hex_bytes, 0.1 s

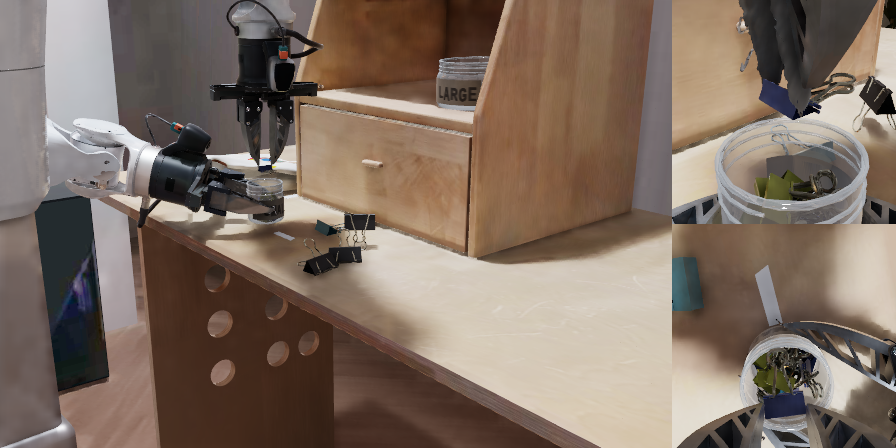R -102 226 1037, 1 100 0, -91 1 -41, 18. L -103 288 1035, 96 26 -9, -9 0 -100, 50. Camera 323, 0 29 96, 100 1 0

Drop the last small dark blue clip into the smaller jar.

8167E882A81080A7FEDB2800800800800800800E63
